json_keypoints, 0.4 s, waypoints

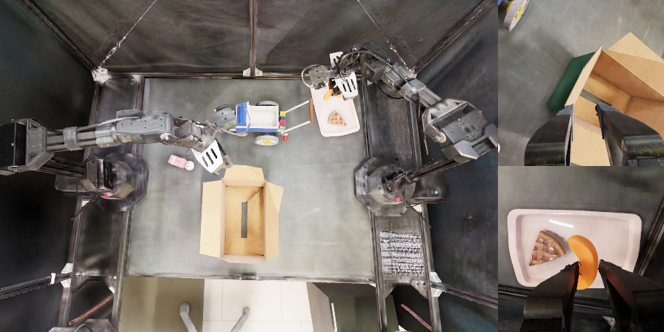R 307 -270 125, -3 7 -100, 97 25 -1, 16. L 28 66 245, -12 -53 -84, -78 -48 41, 21. Camera -144 -1 987, 21 1 -98, 2 -100 -1
{"right": {"points": [310.7, -278.4, 244.9, 289.7, -275.0, 125.5, 324.8, -265.7, 125.1]}, "left": {"points": [42.3, 129.5, 345.6, 12.3, 55.8, 253.5, 44.3, 75.4, 236.5]}}

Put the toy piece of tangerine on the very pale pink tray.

{"right": {"points": [335.6, -307.7, 196.3, 320.5, -302.0, 76.9, 341.6, -295.5, 76.5]}, "left": {"points": [83.3, 112.7, 332.8, 50.4, 35.7, 244.5, 85.8, 48.6, 229.4]}}
